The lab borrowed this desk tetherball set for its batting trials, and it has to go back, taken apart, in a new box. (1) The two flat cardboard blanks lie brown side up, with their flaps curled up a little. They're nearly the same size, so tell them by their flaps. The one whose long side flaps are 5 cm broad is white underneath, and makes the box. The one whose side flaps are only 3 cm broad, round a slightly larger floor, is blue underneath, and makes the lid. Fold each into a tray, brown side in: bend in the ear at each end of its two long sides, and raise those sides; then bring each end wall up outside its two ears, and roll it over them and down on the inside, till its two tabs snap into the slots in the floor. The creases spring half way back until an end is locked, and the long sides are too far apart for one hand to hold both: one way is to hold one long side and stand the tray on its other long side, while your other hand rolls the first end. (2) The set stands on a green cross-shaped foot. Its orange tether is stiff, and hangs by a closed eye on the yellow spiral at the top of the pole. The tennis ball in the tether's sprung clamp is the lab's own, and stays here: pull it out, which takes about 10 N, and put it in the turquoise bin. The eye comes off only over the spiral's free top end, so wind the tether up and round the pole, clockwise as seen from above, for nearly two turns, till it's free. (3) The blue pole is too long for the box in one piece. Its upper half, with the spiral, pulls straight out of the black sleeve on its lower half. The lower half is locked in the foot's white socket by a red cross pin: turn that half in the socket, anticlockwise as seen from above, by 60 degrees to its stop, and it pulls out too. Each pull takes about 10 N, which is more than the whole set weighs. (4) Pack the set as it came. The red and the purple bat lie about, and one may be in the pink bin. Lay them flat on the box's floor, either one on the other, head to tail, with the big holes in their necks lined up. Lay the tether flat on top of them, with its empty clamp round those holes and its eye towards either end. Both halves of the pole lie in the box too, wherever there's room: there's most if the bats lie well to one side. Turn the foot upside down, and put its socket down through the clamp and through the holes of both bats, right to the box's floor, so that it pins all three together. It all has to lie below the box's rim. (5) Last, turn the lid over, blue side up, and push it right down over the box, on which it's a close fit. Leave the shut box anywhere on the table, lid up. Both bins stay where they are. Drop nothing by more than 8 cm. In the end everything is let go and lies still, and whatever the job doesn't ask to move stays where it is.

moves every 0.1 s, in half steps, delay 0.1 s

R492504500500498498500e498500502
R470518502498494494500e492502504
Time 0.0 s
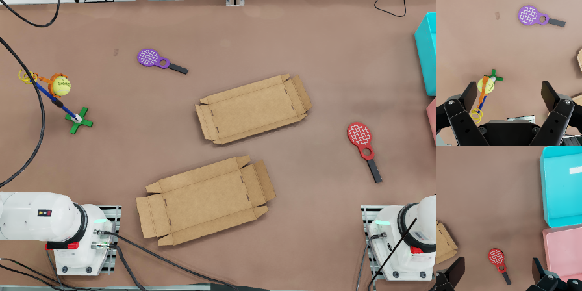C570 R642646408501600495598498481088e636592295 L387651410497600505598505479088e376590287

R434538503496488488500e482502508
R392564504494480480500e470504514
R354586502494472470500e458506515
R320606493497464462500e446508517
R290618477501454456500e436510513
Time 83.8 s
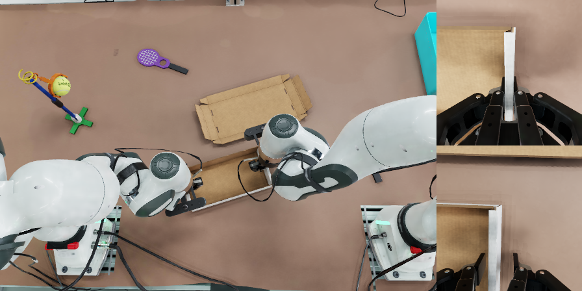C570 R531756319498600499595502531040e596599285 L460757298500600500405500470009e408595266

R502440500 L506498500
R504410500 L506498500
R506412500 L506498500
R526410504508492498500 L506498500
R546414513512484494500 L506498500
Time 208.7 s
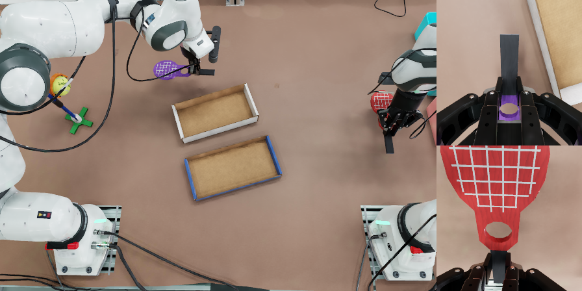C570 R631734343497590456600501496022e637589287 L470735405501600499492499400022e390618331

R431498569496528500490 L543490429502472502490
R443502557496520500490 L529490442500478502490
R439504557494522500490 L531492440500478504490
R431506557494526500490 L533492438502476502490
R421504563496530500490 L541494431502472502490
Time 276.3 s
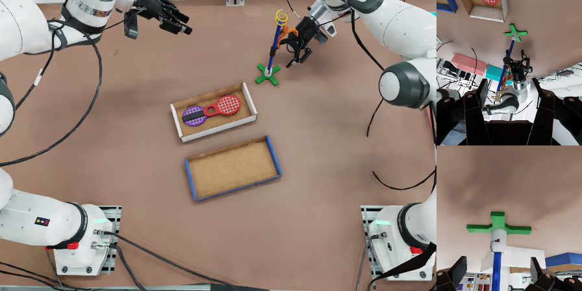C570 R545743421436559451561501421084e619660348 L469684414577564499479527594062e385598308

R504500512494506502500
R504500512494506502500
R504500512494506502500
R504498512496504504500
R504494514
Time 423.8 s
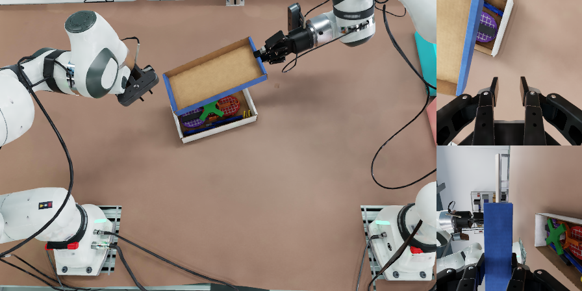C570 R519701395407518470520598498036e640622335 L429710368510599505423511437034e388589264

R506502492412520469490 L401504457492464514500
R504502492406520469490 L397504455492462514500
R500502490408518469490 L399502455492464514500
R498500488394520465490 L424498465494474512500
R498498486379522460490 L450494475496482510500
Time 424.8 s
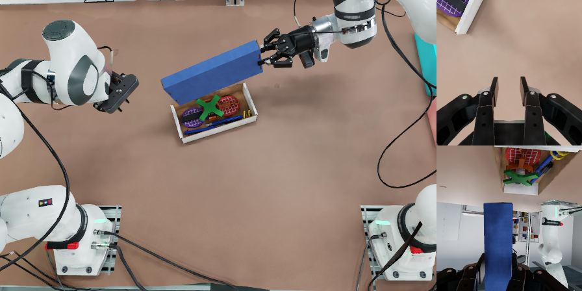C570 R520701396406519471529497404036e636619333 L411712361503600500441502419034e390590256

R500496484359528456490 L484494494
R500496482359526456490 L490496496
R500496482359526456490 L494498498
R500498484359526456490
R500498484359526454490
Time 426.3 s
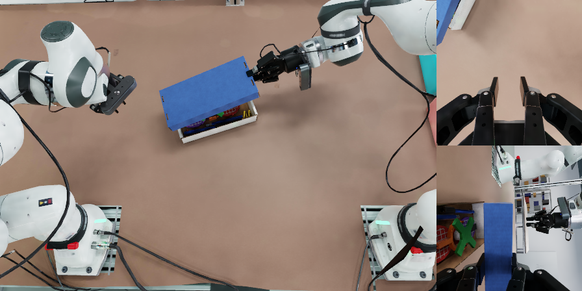C570 R514713386407520470478403504036e629619333 L409711360500600501442500418034e391591253

R488530498494502498490 L502502502
R488530498494502498490 L502502502
R488532498 L502502502
R488530498 L502502502
R488526500 L502502504
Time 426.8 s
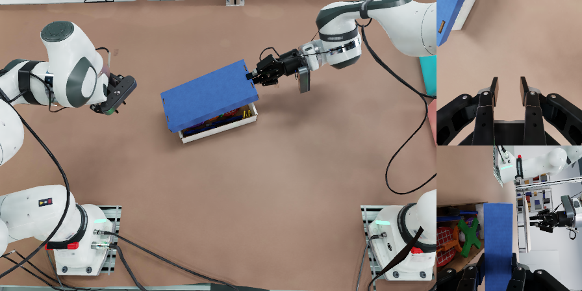C570 R514717385407520471477403506036e628620334 L409711359500600500442500418034e391591253

R488520500 L502500504
R486516502 L502500504
R486512502 L502498506
R486512502 L502498506
R486512502 L502498504
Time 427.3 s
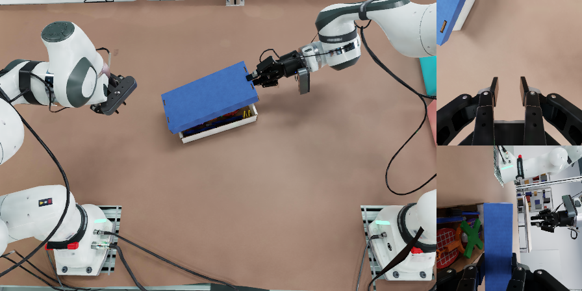C570 R514718385407520471477403507036e628621334 L409712359500600500442500418034e391591254

R488512502 L502498504
R490508502
R496504504
hold
hold
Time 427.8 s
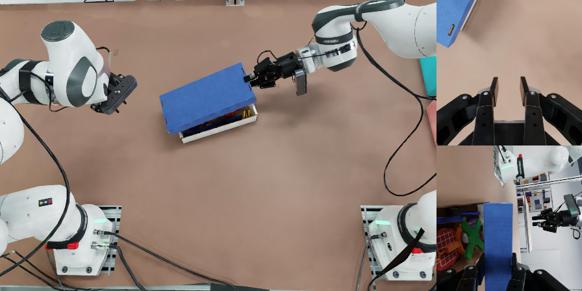C570 R512720385407520471477403507036e627622335 L409712360500600501442501419034e391591254

hold
R502496498
R502498496
R502498496
R502498496
R502498496
R502498496
R502498496
R502498496
R502498496
R502498496
R502498496
R502498496
R502498496
R500504496
R500512494
R500518494500498502490
R500524496
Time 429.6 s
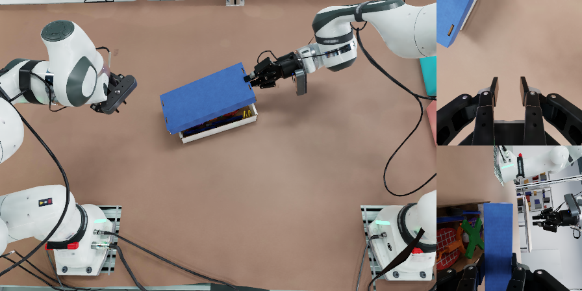C570 R512720385406520471477403508036e627623335 L409712360500600500442500419034e391591254

R498530500
R498536502
R498540504
R498542508
R496542510
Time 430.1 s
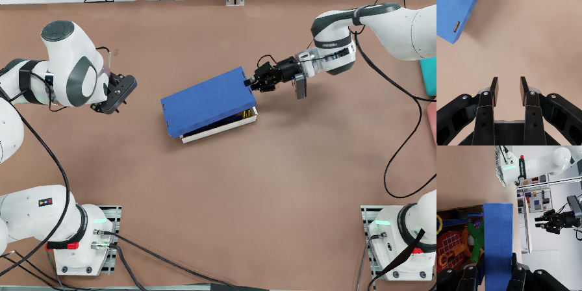C570 R513724383407519470477403508036e627625337 L409712360500600500442500419034e391591254

R496542512
R494534514
R492526514
R492518514
R492514514
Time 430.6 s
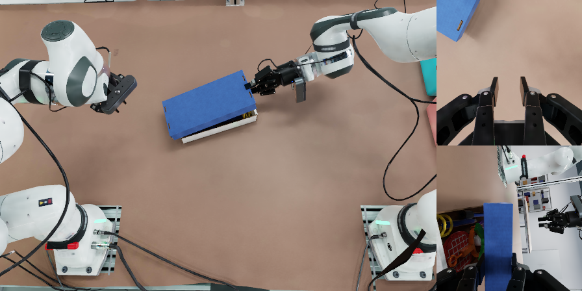C570 R513728383406518470478403509036e627628339 L409712360500600501442500419034e391591254

R494512508
R496514500
R500514490
R502512486504496498490
R506512482
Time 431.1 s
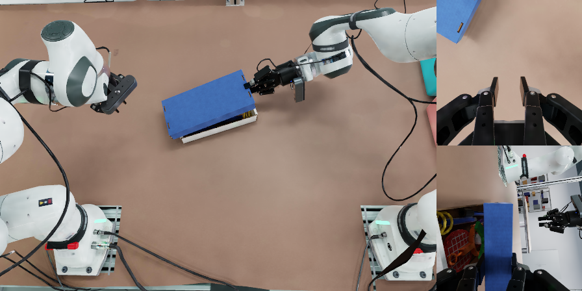C570 R512729384406518471479403508036e627629339 L409712360500600501442500419034e391591254

R508510478
R508510478
R508508482
R508510486506498500490
R510514488510498502490
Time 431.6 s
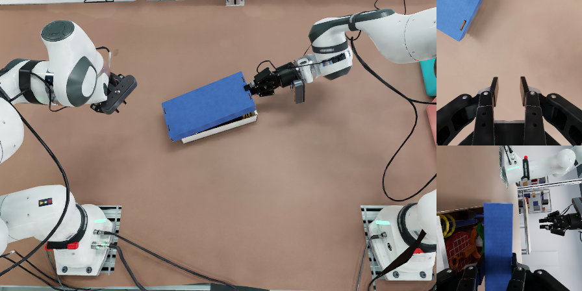C570 R512730382406518470479402506036e627629339 L409712360500600501442500419034e391591254

R512518490512496502490
R512520490512496504490
R512520492512496504490
R512520492514496506490
R514520496508498506490
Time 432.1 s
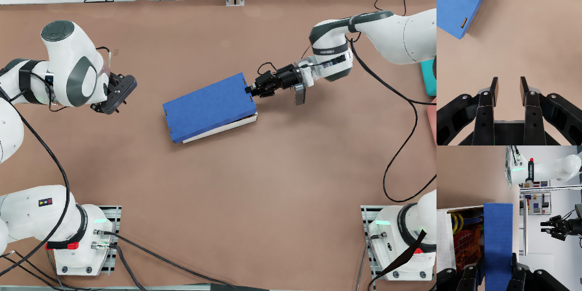C570 R513732382406518470481402498036e627630340 L409712360500600501442500419034e391591254

R518522500504498508490
R520520504500498510490
R520518506498498510490
R518516506496498510490
R516514506496498508490
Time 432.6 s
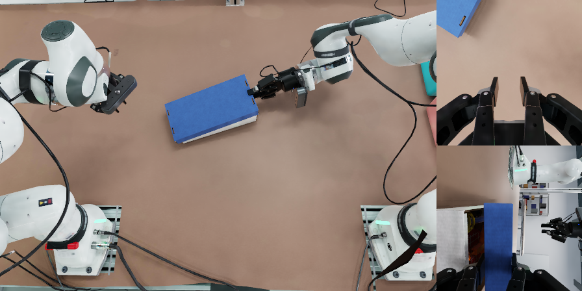C570 R516736382406516470485401495036e628633341 L409712360500600501442500419034e391591254

R516514504498498508490
R516512504498496508490
R514508504500496506490
R512504502
R510502500
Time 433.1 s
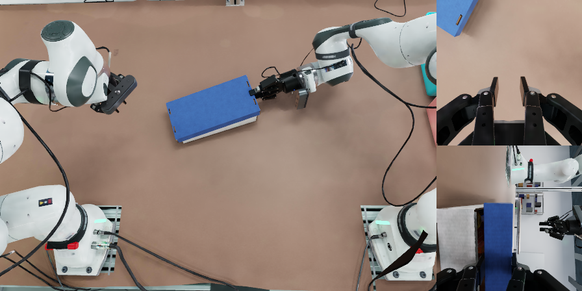C570 R517738383405512471488401497036e629637343 L409712360500600501442500419034e391591254

R510500500
R510500498
R510500498
R508500498
R504500496
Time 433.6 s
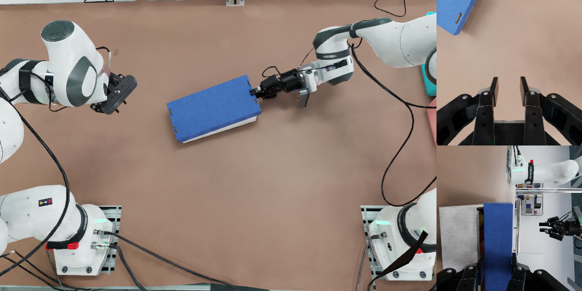C570 R518738383405512470489401496036e629637344 L409712360500600501442500419034e391591254

hold
hold
hold
hold
hold
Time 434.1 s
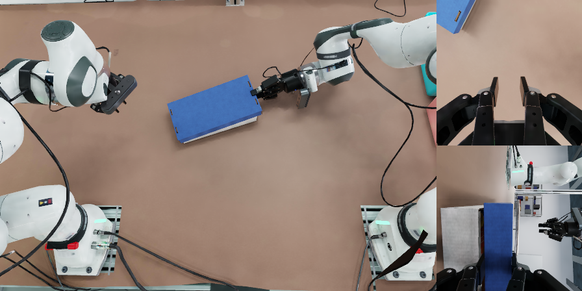C570 R518739383405511469490401496036e630638344 L409712360500600501442500419034e391591254

hold
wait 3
R500500500498500500514 L528506502500500500466
R500500500498500500507 L558514507500500500466
R500500500500500500507 L584520513500500500469
R506500502 L602526517498502500486
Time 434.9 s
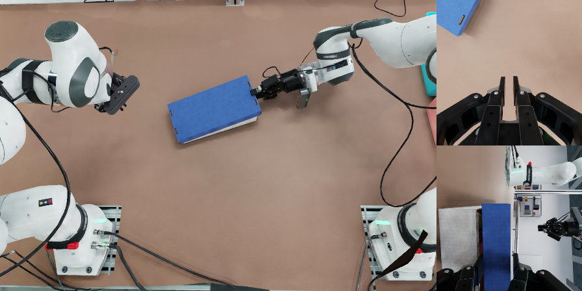C570 R518738383406511469490401497042e630638344 L412712360499600501442500418007e391591255

R512502504 L608530522
R518502506 L608532524
R522500508 L606534525496500494500
R524500508 L604534525496500494500
R524498506 L604532525496500494500
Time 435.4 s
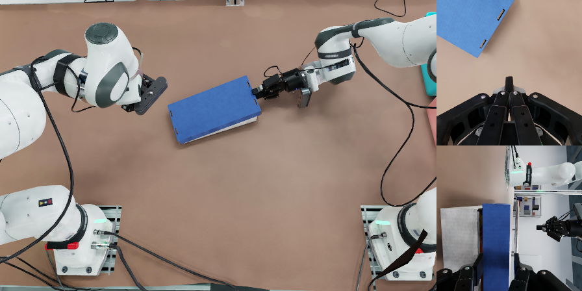C570 R520738383406510469490401497043e631638344 L430716362497600502442500419000e390590266

R522498506 L604530525496500494500
R522500504 L608530526496500492500
R524500504 L608530526496500492500
R546494513 L610530524496500490500
R570486519 L614530522494498490500
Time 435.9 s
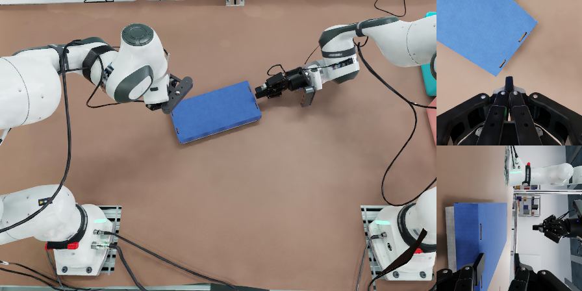C570 R523738385405510469491400497043e633638344 L447720365496600503442500419000e388590283

R588480527 L616532518494500490500
R586454527 L618532516492500492500
R574432523 L612532514492500494500
R558418515 L606532513492500496500
R548412507502500492500 L588534513492500498500
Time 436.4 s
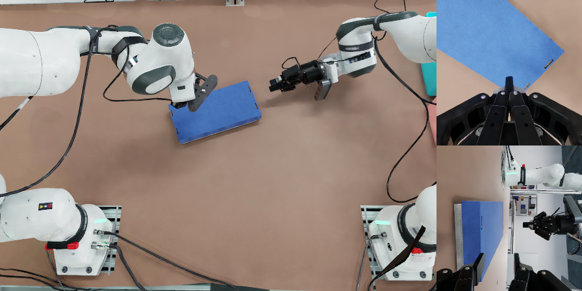C570 R536732390405508469493400498043e639635343 L466725369499600504442502419000e386596303

R542418497502500492500 L572534511492500498500
R538428493502500492500 L554530511494500500500
R534440490502500494500 L542526509
R530456490 L532520506
R522474490 L528518504
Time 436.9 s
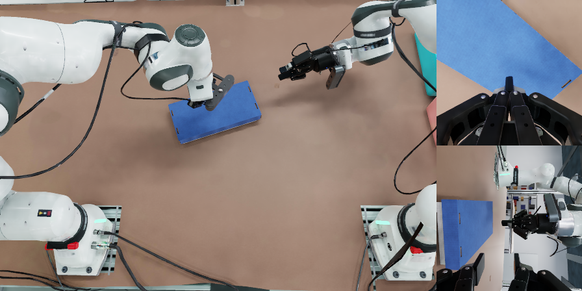C570 R542718393405509469492400497043e642626338 L477730371500600502442502419000e389603314

R516486490 L526518504
R510494490 L524518504
R508496490 L522520502
R508494492 L522520502
R508494494 L520520500
